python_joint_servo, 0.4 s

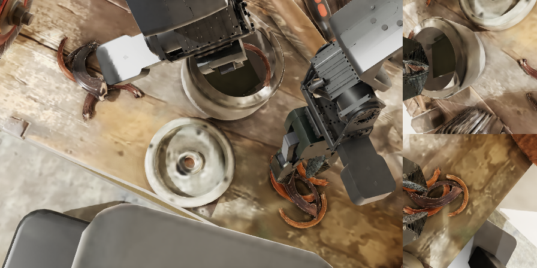R joints -110 -28 134 -96 20 -61 44, 295 -192 49, -29 -18 -94, -54 84 0, 33. L joints -83 28 -82 -104 -57 -65 -54, 425 -24 123, 32 -26 -91, 80 60 11, 6. Camera 121 56 840, 23 -11 -97, 29 -94 17
right.servo_j([-1.917, -0.484, 2.347, -1.667, 0.350, -1.071, 0.776])
right.gripper.move(0.033)
left.servo_j([-1.452, 0.496, -1.424, -1.812, -0.996, -1.126, -0.946])
left.gripper.move(0.006)

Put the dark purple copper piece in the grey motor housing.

right.servo_j([-1.868, -0.491, 2.346, -1.689, 0.399, -1.028, 0.767])
right.gripper.move(0.028)
left.servo_j([-1.439, 0.525, -1.421, -1.835, -1.031, -1.139, -0.922])
left.gripper.move(0.000)
